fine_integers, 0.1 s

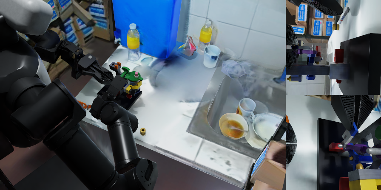R 321 -6 41, 38 50 -78, 32 -86 -40, 0. L 394 20 119, 21 -95 -24, 98 22 -2, 4. Camera -143 -708 1068, 46 46 -76, 71 -70 0
32074,-628,4059,-25585,-3052,-6305,0,39410,1951,11871,11930,15123,-9541,408

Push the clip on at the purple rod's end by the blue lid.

32078,-645,4039,-25573,-3055,-6306,0,39607,1890,12007,11901,15098,-9513,0
